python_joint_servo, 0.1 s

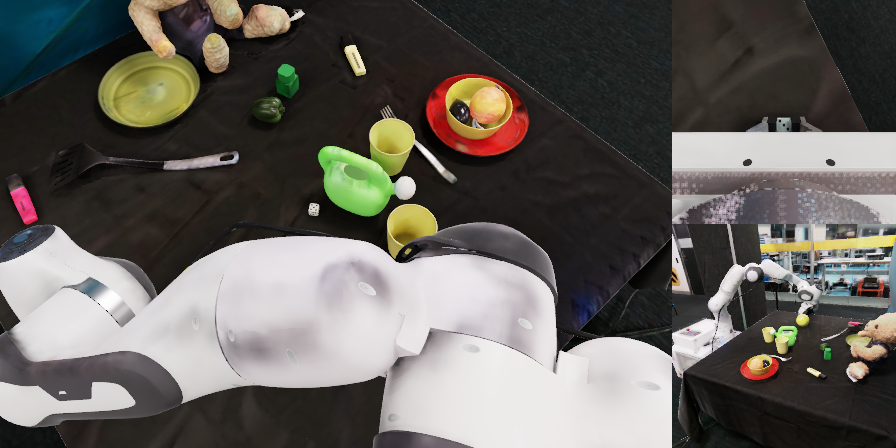R joints 25 39 9 -88 18 111 93, 515 403 18, -43 19 -88, 40 92 0, 15. Camera 244 245 761, 35 -30 -89, -64 -77 1
arm.servo_j([0.430, 0.684, 0.164, -1.534, 0.306, 1.941, 1.620])
arm.gripper.move(0.015)

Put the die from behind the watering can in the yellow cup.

arm.servo_j([0.424, 0.677, 0.162, -1.518, 0.303, 1.916, 1.620])
arm.gripper.move(0.010)
